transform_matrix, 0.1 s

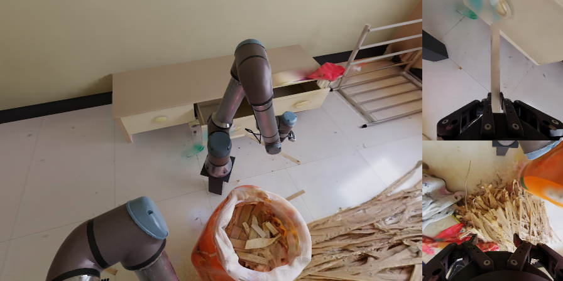R 381 -444 731, 49 1 -87, -3 100 -1, 88. L 282 651 254, -5 8 -100, 30 95 6, 23. Camera 139 -183 1349, -18 56 -81, 95 30 0
right matrix: -0.868 -0.033 0.495 0.381 -0.035 0.999 0.005 -0.444 -0.495 -0.013 -0.869 0.731; gripper: 0.088
left matrix: -0.954 0.296 -0.048 0.282 0.292 0.953 0.077 0.651 0.068 0.060 -0.996 0.254; gripper: 0.023

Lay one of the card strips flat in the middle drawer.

left matrix: -0.982 0.178 -0.066 0.232 0.170 0.980 0.102 0.682 0.082 0.089 -0.993 0.303; gripper: 0.000
